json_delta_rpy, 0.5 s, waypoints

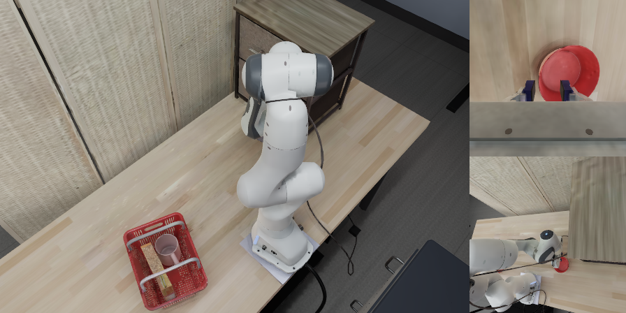R 219 -265 78, -28 0 -96, -96 -1 28, 36. Camera -330 514 1315, 42 -41 -81, -70 -71 0

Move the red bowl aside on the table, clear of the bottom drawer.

{"arm": {"position": {"x": 0.4, "y": 1.7, "z": -27.9}, "rotation": {"roll": -0.4, "pitch": -1.8, "yaw": -0.2}, "grip": 0.46}}
